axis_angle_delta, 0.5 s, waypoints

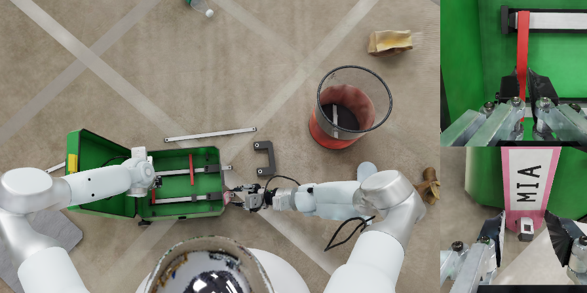R 354 -74 38, 22 80 -56, 94 -2 34, 38. L 418 195 39, 9 0 -100, -2 -100 0, 9. Camera 99 -10 1425, 30 -3 -95, -10 -99 0

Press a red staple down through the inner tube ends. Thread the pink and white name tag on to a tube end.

right position: 0.1 1.2 0.2; rotation: 0.82 -0.42 0.39 0.6; gripper: 5.4
left position: -0.1 -0.2 -0.1; rotation: -0.94 0.18 0.28 0.3; gripper: 0.0
